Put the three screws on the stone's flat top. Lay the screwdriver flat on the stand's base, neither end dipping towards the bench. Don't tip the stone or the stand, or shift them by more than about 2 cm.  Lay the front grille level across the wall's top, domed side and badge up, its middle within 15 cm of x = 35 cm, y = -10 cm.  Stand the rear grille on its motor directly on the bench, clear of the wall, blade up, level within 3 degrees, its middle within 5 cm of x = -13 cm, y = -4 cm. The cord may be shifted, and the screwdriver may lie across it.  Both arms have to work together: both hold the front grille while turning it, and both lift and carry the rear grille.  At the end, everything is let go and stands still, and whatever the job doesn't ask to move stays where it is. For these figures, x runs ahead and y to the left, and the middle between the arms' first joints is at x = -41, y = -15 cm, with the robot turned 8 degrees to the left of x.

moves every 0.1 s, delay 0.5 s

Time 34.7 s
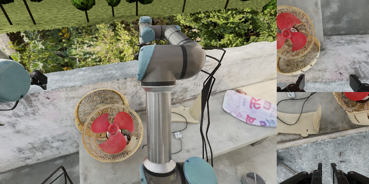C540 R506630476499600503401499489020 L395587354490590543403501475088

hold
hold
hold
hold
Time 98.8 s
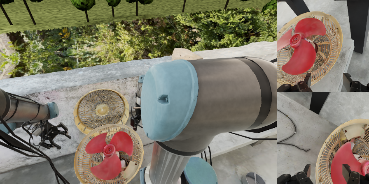C540 R499673372489597478432477430068 L397678349560579487437537431068

R495489507501489500500 L494492507494491497500
R497495504501494500500 L497496504496495498500
R499498502500497500500 L499499502498497499500
hold
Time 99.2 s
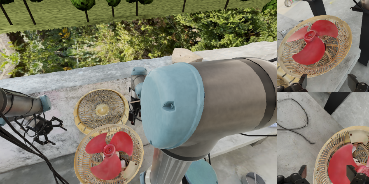C540 R496665377496598480452481414082 L392672354567573490456529415083

hold
hold
hold
hold
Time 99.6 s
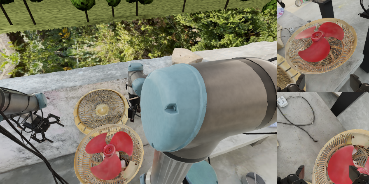C540 R494662380499598482462482409088 L390669356570571493465525410088

hold
hold
hold
hold
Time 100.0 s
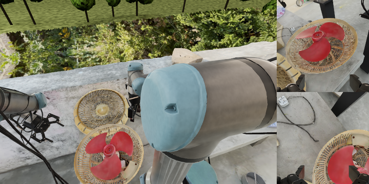C540 R494661380499598481463482409088 L390669356571570493466525409088

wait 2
R498498504501499500500
R492492514501495500500
R482483530502489500500
R470474547503481499500
R456465563504475499500
R443459574505469499500
R431455580506465499500
R422454580506462498500
R417455576506462498500
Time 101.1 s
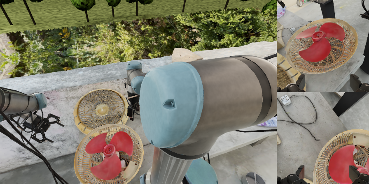C540 R492659384500598482468483407088 L390669356571570493466525409088

R416458567506463498500
R420464556505467498500
R430471543505472498500
R446479530503479499500
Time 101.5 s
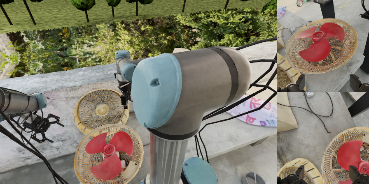C540 R480651399504599486489487401088 L390669356571570493466525409088

R464487519502486499500
R479492510501492499500
R489496505501496500500
R495498502
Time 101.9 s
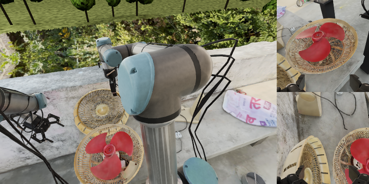C540 R460640415508599493519492402088 L390669356571570493466525409088

R497499501
hold
hold
hold
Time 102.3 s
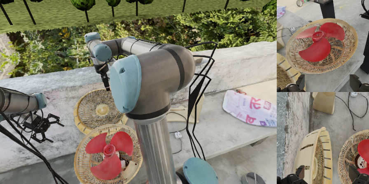C540 R449636421510599497533494406088 L390669356571570493466525409088

L500500501
L500501507498497500500
L500503514496492499500
L499506524494487499500
L499508534492481498500
L499510543489477498500
L499511550487473497500
L499511555486470495500
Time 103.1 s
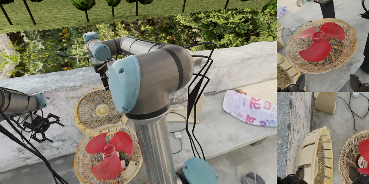C540 R448636421510599498534494406088 L390669357571570493467525409088

L499512558484468493500
L499511559483467492500
L499511559483467490500
L500510557482468489500
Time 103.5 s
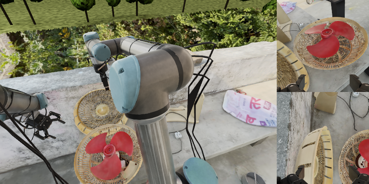C540 R448636421510599498534494406088 L389670364572569499480519404088

L500509554483469488500
L501508550483472488500
L501506544485475488500
L501505537486479489500
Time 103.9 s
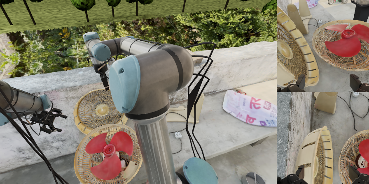C540 R448636421510599498534494406088 L389673378574566510506507400088

L501504529489483490500
L501504521492488493500
L500503513495492495500
L500502508497496497500
